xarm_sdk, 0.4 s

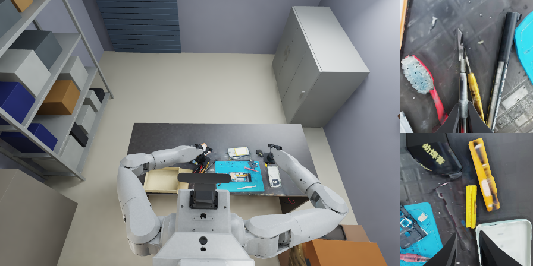R 553 -467 58, 17 -2 -99, -15 -99 -1, 23. L 545 -19 14, -2 -25 -97, -57 -79 21, 9. Camera -118 12 1424, 55 1 -83, 1 -100 0
right.set_servo_cartesian([552.6, -467.1, 57.9, -179.6, -9.6, -8.8])
right.set_gripper_position(214)
left.set_servo_cartesian([544.9, -19.4, 14.4, 167.5, -7.4, -34.3])
left.set_gripper_position(84)

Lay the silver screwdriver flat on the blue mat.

right.set_servo_cartesian([555.1, -466.9, 60.6, -179.7, -9.3, -8.7])
right.set_gripper_position(217)
left.set_servo_cartesian([544.6, -22.5, 63.8, 167.2, -7.5, -34.2])
left.set_gripper_position(0)
